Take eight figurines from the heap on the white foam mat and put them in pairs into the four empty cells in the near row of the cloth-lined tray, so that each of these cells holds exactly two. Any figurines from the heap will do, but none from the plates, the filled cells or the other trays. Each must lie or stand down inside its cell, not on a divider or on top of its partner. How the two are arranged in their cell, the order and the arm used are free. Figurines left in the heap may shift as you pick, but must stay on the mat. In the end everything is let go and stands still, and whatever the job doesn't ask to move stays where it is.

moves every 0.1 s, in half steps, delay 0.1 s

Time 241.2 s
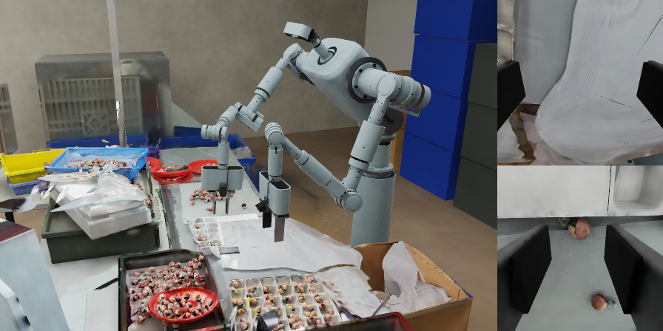C520 R471708683493600498402493480035e487628771 L518685597498600500465499594088e581664615

R497500503496478500494
R497502503498488499500
R497502503500488500500
R497502503497480501500
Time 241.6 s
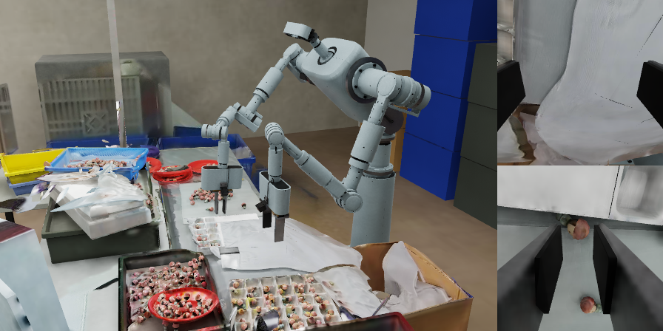C520 R471708683493600495406492467023e486629773 L518685597498600500465499594088e581664615

R497502503497480501500
R496502505497486501500
R497502503498486499500e504516512
R497504503498484499500e505516510
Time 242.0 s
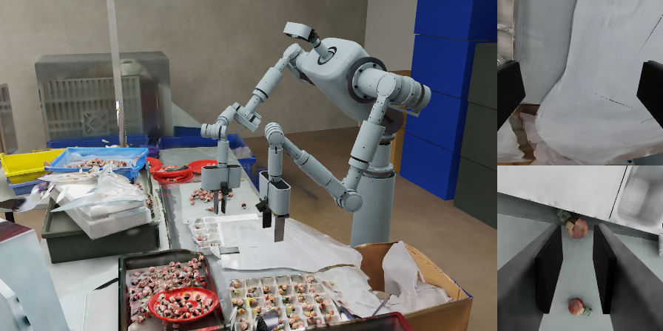C520 R470708683493599492411490455023e485630776 L518685597498600500465499594088e581664615

R497504503497484501500
R499504504497482501500
R497502503498490499500
hold
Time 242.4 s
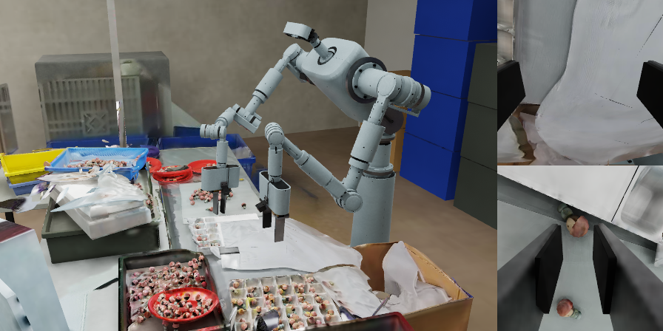C520 R469709684494599490418489444023e485632778 L518685597498600500465499594088e581664615

hold
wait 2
R500506500
R498510499
R498510499
